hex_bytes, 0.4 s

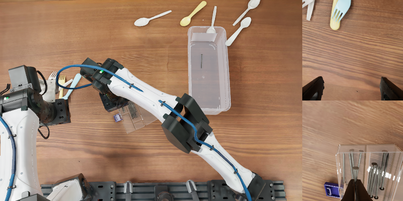R -111 859 259, 2 100 -3, 92 -1 40, 1. L -288 755 190, -3 99 15, 98 0 17, 60. Camera 901, -1 95 30, 100 1 0

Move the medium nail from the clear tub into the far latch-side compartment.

800801811800800800FFF8008008008008008005D1
